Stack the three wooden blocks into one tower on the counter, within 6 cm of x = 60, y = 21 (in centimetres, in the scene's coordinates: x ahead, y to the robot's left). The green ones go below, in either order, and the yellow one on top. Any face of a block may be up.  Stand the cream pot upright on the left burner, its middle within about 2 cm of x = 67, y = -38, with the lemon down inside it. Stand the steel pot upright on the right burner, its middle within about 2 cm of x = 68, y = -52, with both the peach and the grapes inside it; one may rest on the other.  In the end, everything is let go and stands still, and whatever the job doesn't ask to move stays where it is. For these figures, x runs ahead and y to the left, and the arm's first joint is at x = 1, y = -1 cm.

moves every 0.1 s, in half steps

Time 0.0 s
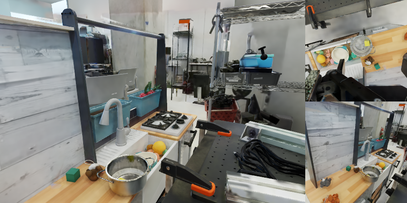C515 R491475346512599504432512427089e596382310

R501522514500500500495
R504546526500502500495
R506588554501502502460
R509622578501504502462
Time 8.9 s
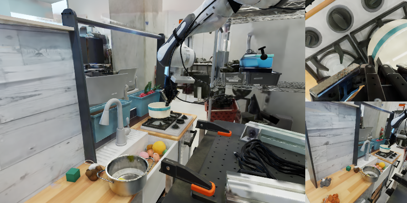C515 R522570486490599503416493446005e573452388

R491534506
R490542508
R490538508
R491530510
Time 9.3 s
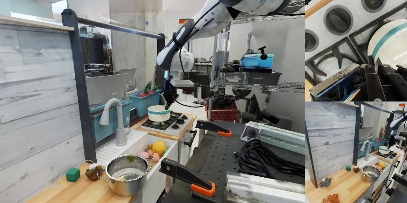C515 R522575486490599502416493447005e572456389

R491516510
R493506509
R494500507
R495500504
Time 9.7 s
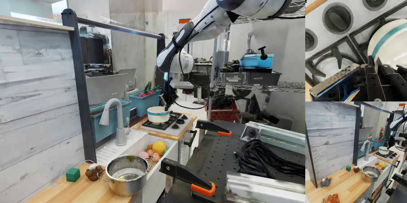C515 R521577487490599503416493447005e572459389

R497502503504500499524
R497502503504500499524
R499502503504500499521
R499502503504500499511
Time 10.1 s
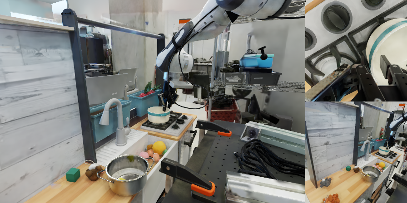C515 R520576487490599503416493446027e572459388

R506472500
R513444495
R513418473501506497507
R512400448501510497507
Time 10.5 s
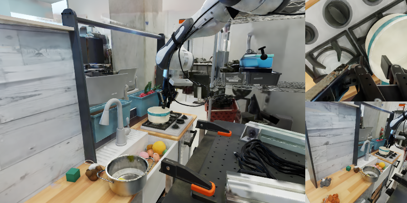C515 R520571488489599505416494446033e572454388

R502408396503526497537
R495424350505538496532
R488470316506550493538
R490512293504558494528
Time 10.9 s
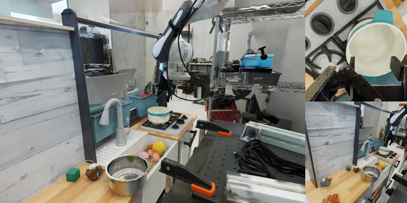C515 R514562479490599511409495458059e569437383

R496564304505564491518
R498596331508568493508
R498616363510566492500
R491630390510564494500
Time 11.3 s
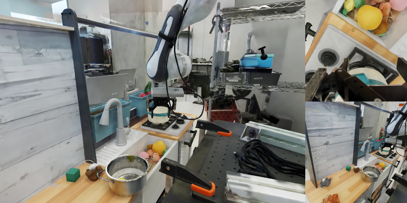C515 R510578450500599516400501492077e553433371

R489622423511550496500
R488612447509538496500
R495582470506526498500
R497556488504518500500
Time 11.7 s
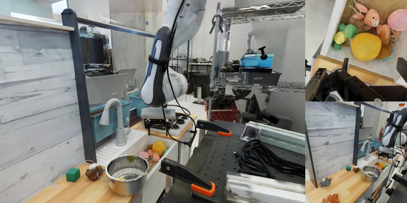C515 R507594440506598519401504509077e541444365

R501532502504512500500
R503518503503510501500
R503510501503508501500
R504506499501506502500
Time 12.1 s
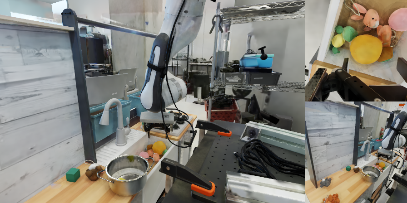C515 R507597441506598520401504512077e540447365

R503504497
R505504496
R504506494
R504506494
R504504494
R502504495
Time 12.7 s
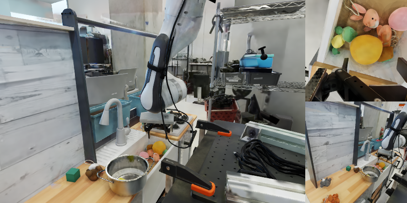C515 R507597441506598520401503514077e540447365

R502502495
R502500495
R500498496
R500498496
R501498497
R501498497
hold
hold
hold
R500496500
R500496500
R500496500
R500496500
R500496500
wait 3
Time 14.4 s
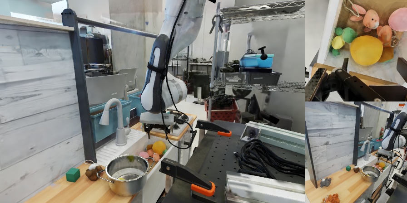C515 R507598440506598520401503514077e540448365

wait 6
R501516502
R500534504499496498500
R499556509
R500578515
R497586520
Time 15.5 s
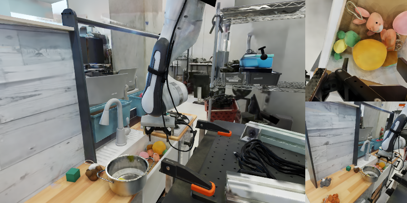C515 R508602440507598520401504514077e540450366

R495586526
R492572524
R490556523
R488540520
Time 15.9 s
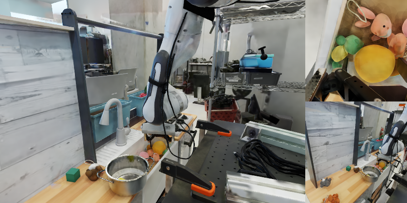C515 R509609441507598520401505514077e540458367

R488528518
R489522515
R490520513
R491520510
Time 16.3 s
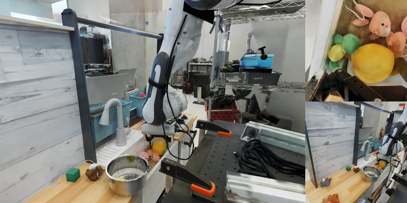C515 R509610442507598520401504514077e540459367

R493520509
R495520509498498501460
R498516505498498501460
R500508504499498498460
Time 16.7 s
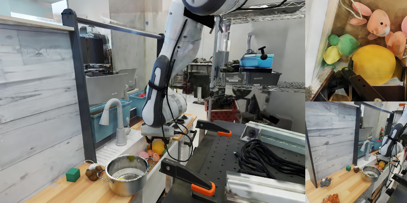C515 R508612443506598520401503514059e541462368

R500502500499498498460
R503478490499500498460
R506456483499500498460
R505416474499498498460
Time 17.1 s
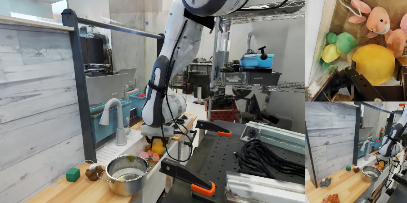C515 R507612443505598520401503513055e541462368

R504378466497496499490
R501334459495490498490
R504306451495484498490
R507290448490478497490
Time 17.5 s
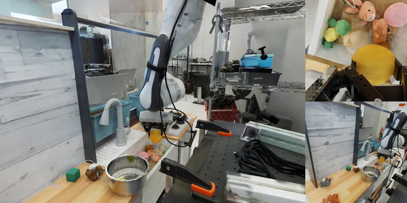C515 R504593443503598521400502507055e542446366

R513284445489476498490
R514290460487472499490
R514300475487470499490
R514328514487470499490
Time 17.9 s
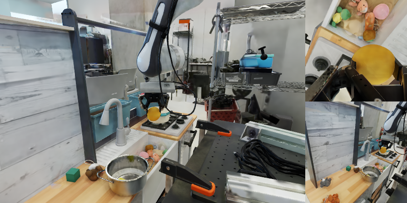C515 R502565444501599517400503492055e549425363

R513356549487472499490
R516416573489474500490
R517468592491478499490
R520520612494478500490
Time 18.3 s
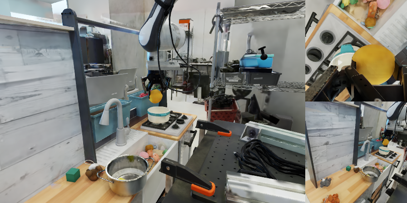C515 R505550456499599512402502479055e558420367

R521556629494478500490
R512570624496482500490
R507570616496486500490
R494554584498492501490
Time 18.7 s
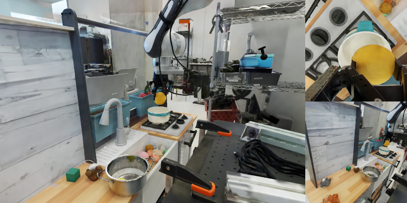C515 R511558473499600509405502470055e561433377

R485536560
R480518536
R480508521
R482500509
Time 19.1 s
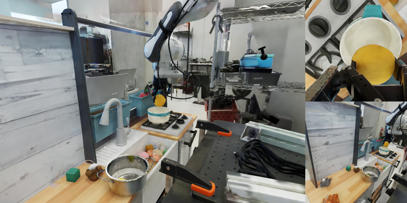C515 R510562480499600509405502469055e561442380

R486498501
R490498497
R491498495
R494498496
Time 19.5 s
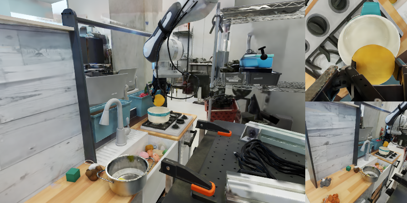C515 R509561480498600509405501469055e561443381

R496500495
hold
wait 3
R502510495497500499490
R506520493494500500490
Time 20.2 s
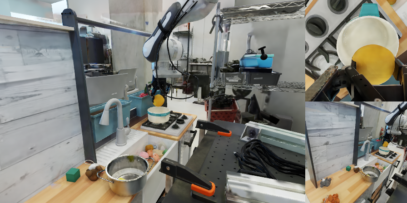C515 R509562479499600508405501469055e561443381

R506540493494500500490
R506558498
R503572501
R500578506
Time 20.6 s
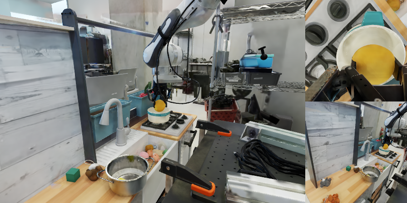C515 R510570477500600505405502468055e560448382

R495568510
R493556516
R492538518503500507490
R490524519505500507490
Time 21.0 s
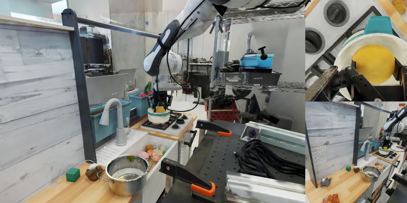C515 R511578476501600504405502468055e560455383

R490510519505500507490
R491504516505500507490
R493500516505500507519
R494500513502502506519
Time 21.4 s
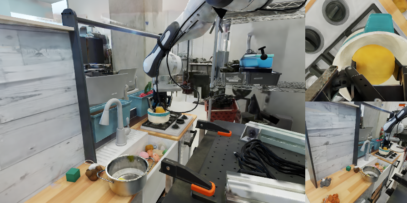C515 R510579477501600504405502468058e560456383

R494502513502502506519
R494502511502502506511
R499474503
R502446495
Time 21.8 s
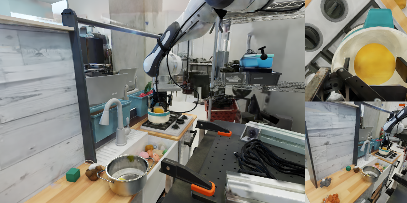C515 R510579478499600505405501469074e560457383

R501412470499498503493
R501384442495494504493
R496392392491492504484
R495412351487488505489
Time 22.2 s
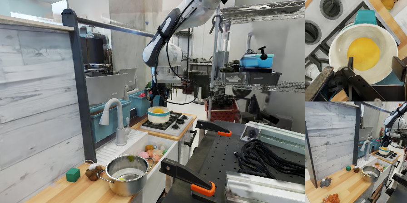C515 R506567475496600505406497466059e561445381

R493454318483486505492
R493488301483482505500
R488520300481480505500
R488540309481478505500
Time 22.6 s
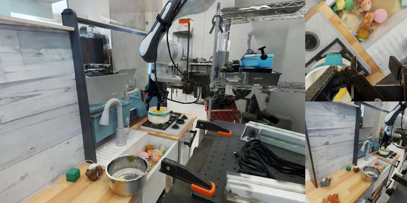C515 R500567450491599495410490458055e561432377

R481556325479478506500
R475568342480478508500
R466578359480478508500
R458592370480478508500
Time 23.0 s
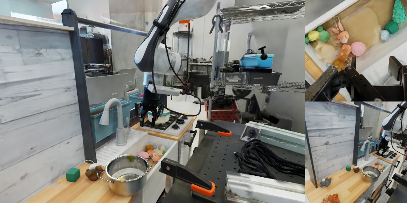C515 R494578426489598482416481449055e560434376

R450600378481480507500
R441604383481482507500
R431602390483484507500
R425602396485484506500
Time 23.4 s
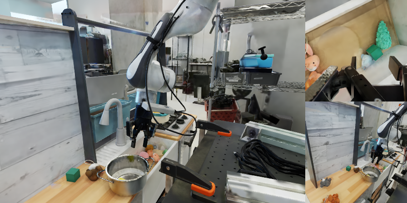C515 R485592407488595470422472444055e556444378

R430588416490488502500
R441574431494492500500
R457552457497494499500
R472534472
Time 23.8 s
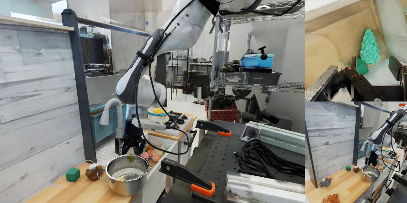C515 R477603396488593466426469441055e551455377

R484518487
R490510491
R496504495
R500502494
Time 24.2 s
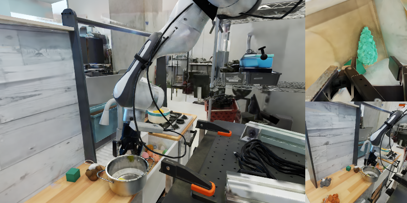C515 R475605395487593466426468441055e550457376

R502502493
R501502491
R503502490
R503502490
R503502492
R504500494
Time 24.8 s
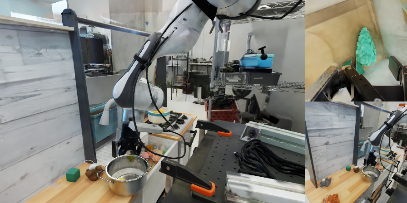C515 R474605394488593466426468441055e549457376

R506500498
R507500502
R507498502
R505498502
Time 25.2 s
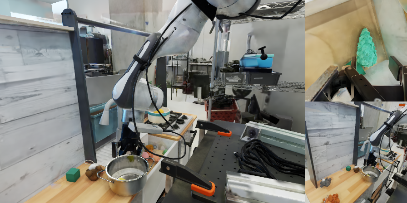C515 R475606394488593466425469441055e549457375

R503496501
R502496499
R502496499
R502496499
R502496499
R502496499
R502496499
R502496499
R502496499
R501496497
R501498497
R503498497
R503500497
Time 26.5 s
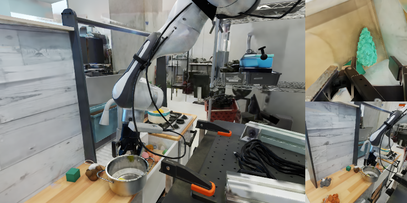C515 R475605395489593466425469441055e549457375

hold
hold
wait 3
R498512494498500501500
R496526491496502501500
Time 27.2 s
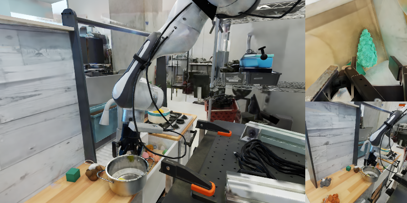C515 R475605394489593466425469441055e549457375

R492544484
R488562481
R484568481
R477570485
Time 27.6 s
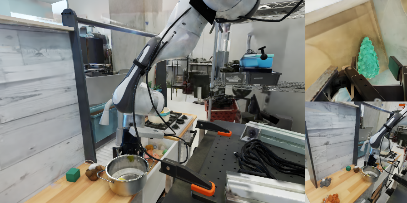C515 R476610390491593463425469441055e548460375

R474560495502502506500
R475548503504504505500
R477536511504504505500
R480528514505504507500
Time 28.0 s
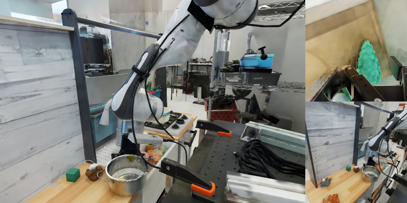C515 R476614388491592463425469441055e547464374

R480524514505504507500
R482524514504504505500
R483524511504504505495
R484522508504502505495
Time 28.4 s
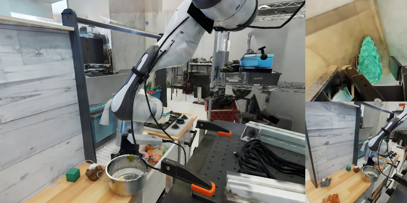C515 R474615389490593464425469442052e547466374

R489516504501502504460
R492510501501500502460
R494502500501500502460
R497498499499500503462
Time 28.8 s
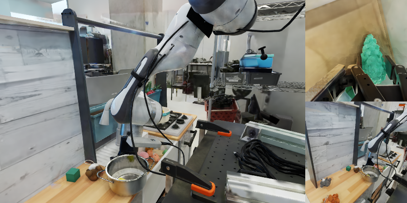C515 R473618390488593465425469442039e547468374

R507476497498500501462
R514456497498500501462
R523420499502502499490
R533384502506502498490
